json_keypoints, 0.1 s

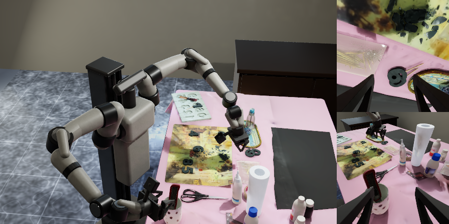R 421 -270 234, 18 95 -27, 98 -19 1, 57. L 422 317 84, 8 17 -98, -80 60 4, 54. Base. Camera 1006 -1073 1285, -48 67 -56, 81 58 0
{"right": {"points": [398.5, -383.4, 265.9, 382.5, -262.6, 233.5, 458.5, -277.0, 234.4]}, "left": {"points": [412.5, 297.1, 201.8, 391.9, 339.7, 85.5, 451.2, 295.0, 82.3]}, "base": [0.0, 0.0, 0.000]}

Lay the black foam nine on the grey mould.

{"right": {"points": [398.4, -383.4, 266.0, 382.5, -262.6, 233.5, 458.7, -277.2, 234.4]}, "left": {"points": [437.3, 331.7, 191.7, 414.3, 378.0, 77.0, 474.9, 333.3, 71.7]}, "base": [0.0, 0.0, -0.001]}
